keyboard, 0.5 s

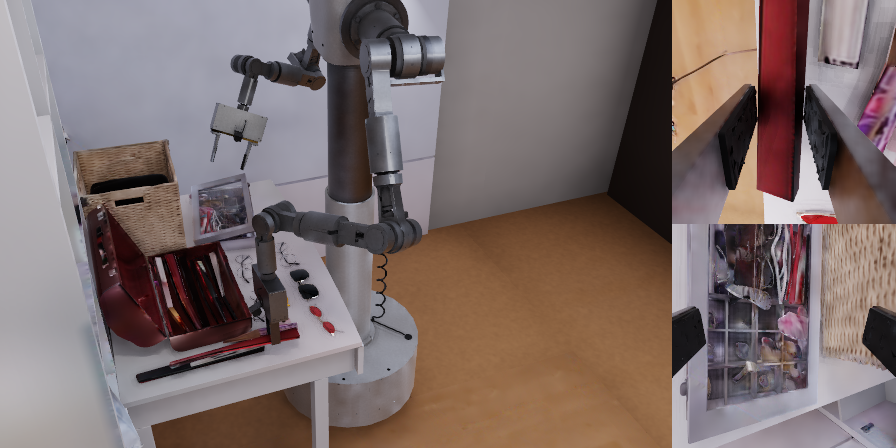R -349 1097 1960, -28 85 -45, -89 -41 -20, 94. L -160 1237 1302, 4 98 -17, -35 18 92, 27. Base. Camera 1303, 0 56 83, 100 0 0

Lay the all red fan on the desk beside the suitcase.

L> a1 f14 s2 e1 x13 B 0 0 0.1
